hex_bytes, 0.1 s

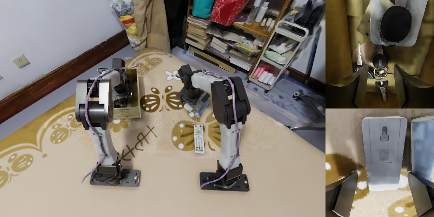R 158 818 570, 25 93 26, 73 0 -69, 86. L -196 796 584, -6 93 37, 99 0 16, 44. Camera 846, 1 83 55, 100 -1 0

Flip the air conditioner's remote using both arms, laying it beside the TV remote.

80080080080080080001380080080080080080080E
